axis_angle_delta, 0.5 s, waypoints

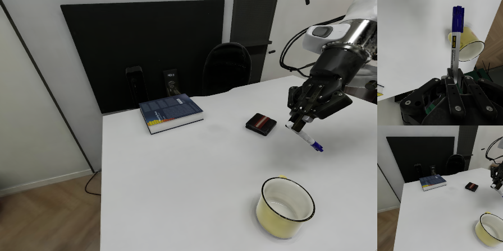R 447 212 181, -14 61 -78, -96 12 27, 15. Camera 239 541 410, 77 -27 -58, -36 -93 -4

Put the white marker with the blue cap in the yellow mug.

position: -11.2 11.1 2.5; rotation: 0.39 -0.32 0.86 39.4; gripper: 0.0
